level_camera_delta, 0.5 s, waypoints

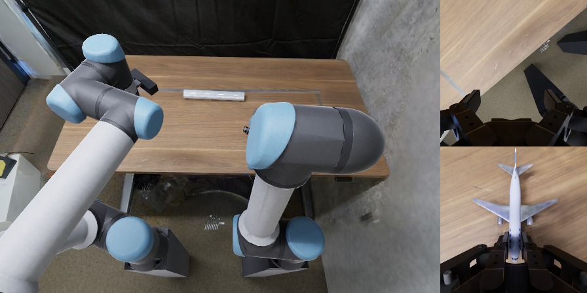R 186 896 571, 13 91 38, 92 3 -39, 16. L -245 629 439, 0 100 0, 75 1 -66, 85. Camera 941, 2 86 50, 100 -2 0

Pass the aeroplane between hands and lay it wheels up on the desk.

R416377509484533570485 L504527549502525468465
